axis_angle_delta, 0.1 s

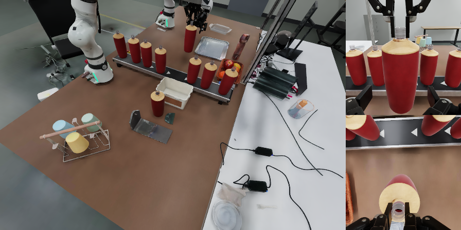R 485 -77 360, 0 0 -100, -100 -3 0, 23. L 482 -2 277, 2 -97 -26, -100 -3 0, 88. Camera 835 -1113 772, -22 55 -81, 89 45 6

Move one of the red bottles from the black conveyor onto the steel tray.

right position: 0.0 0.4 0.8; rotation: 0.34 0.73 0.59 0.6; gripper: 0.0
left rotation: 0.26 0.26 0.93 0.1
